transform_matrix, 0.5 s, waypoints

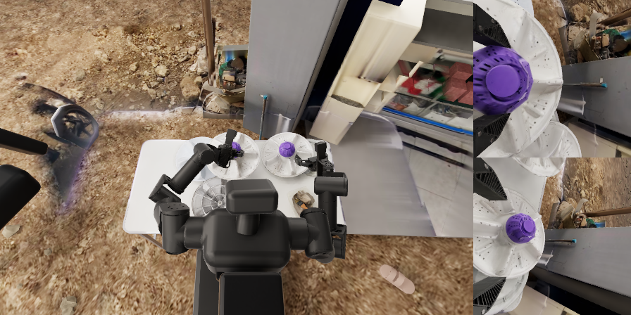R 490 -325 242, 76 18 -62, 26 -97 3, 108. L 538 60 169, 61 -18 -77, -28 -96 0, 92. Camera -171 41 1383, 48 0 -88, 3 -100 2
right matrix: 0.591 0.256 0.765 0.490 0.185 -0.966 0.181 -0.325 0.785 0.034 -0.618 0.242; gripper: 0.108
left matrix: 0.740 -0.283 0.610 0.538 -0.216 -0.959 -0.182 0.060 0.637 0.003 -0.771 0.169; gripper: 0.092

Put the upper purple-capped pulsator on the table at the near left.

right matrix: 0.687 0.253 0.681 0.534 0.249 -0.963 0.107 -0.292 0.682 0.096 -0.725 0.213
left matrix: 0.766 -0.063 0.639 0.442 -0.047 -0.998 -0.043 0.232 0.641 0.003 -0.768 0.168; gripper: 0.051
